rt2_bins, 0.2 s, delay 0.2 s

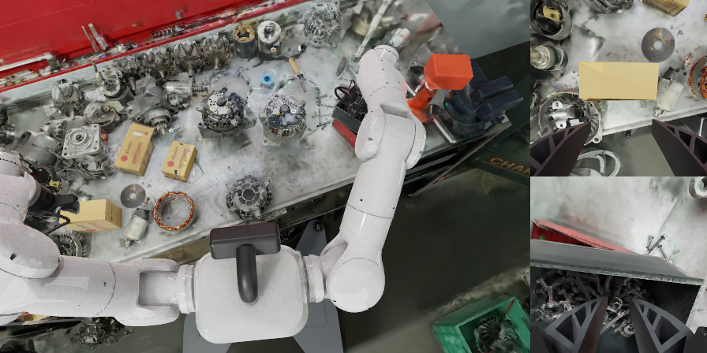R 547 -373 131, 11 2 -99, 56 82 8, 22. L 236 495 233, 0 0 -100, 3 -100 0, 70. Camera -48 -31 1150, 35 -2 -94, -9 -100 -1

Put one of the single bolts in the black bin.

0 128 129 153 127 124 123 183 128 128 128 128 128 128 30
